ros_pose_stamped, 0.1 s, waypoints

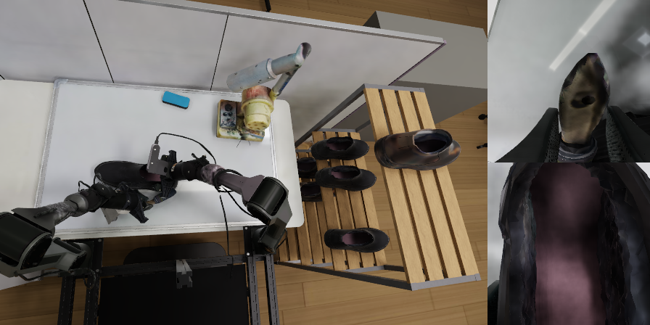R 244 65 96, 13 53 -84, 98 -19 3, 75. L 151 105 59, 2 -52 -85, 83 48 -27, 26. Camera 2 7 1057, 27 -25 -93, -9 -97 24
right_pose: {position: {x: 0.2435, y: 0.0652, z: 0.0959}, orientation: {x: -0.736, y: -0.614, z: -0.229, w: 0.168}}
right_gripper: {position: 0.0755}
left_pose: {position: {x: 0.1509, y: 0.1051, z: 0.0595}, orientation: {x: 0.452, y: 0.849, z: -0.235, w: 0.138}}
left_gripper: {position: 0.0262}

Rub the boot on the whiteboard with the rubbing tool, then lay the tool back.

right_pose: {position: {x: 0.2367, y: 0.0652, z: 0.0925}, orientation: {x: -0.735, y: -0.620, z: -0.214, w: 0.171}}
right_gripper: {position: 0.0347}
left_pose: {position: {x: 0.1511, y: 0.1090, z: 0.0565}, orientation: {x: 0.455, y: 0.850, z: -0.228, w: 0.138}}
left_gripper: {position: 0.0000}
